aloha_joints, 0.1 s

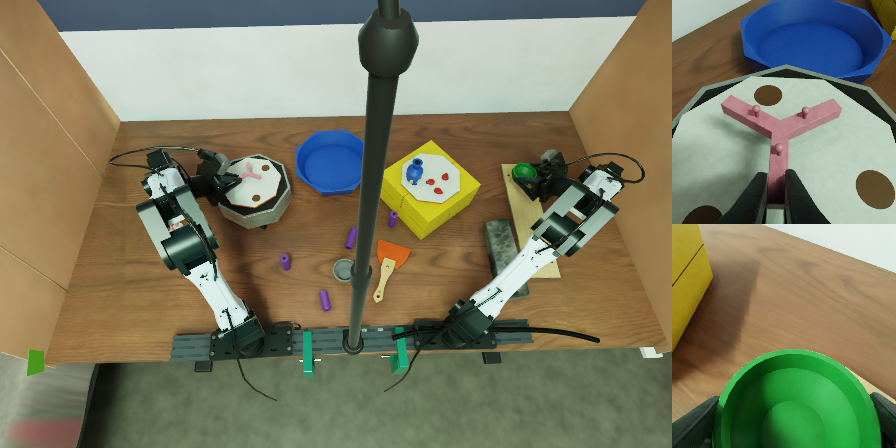R joints -48 140 111 -56 -66 -84, 426 -518 102, 70 57 -44, 62 -78 -1, 66. L joints 26 112 77 -42 63 75, 412 299 142, 51 -72 -47, -82 -57 -1, 8. Camera -189 46 992, 47 -1 -88, -4 -100 0
[0.461, 1.948, 1.340, -0.725, 1.097, 1.312, 0.08, -0.842, 2.437, 1.929, -0.971, -1.160, -1.458, 0.66]

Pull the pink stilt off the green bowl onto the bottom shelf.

[0.461, 1.948, 1.340, -0.725, 1.097, 1.315, 0.00, -0.859, 2.560, 2.062, -1.038, -1.170, -1.524, 0.48]
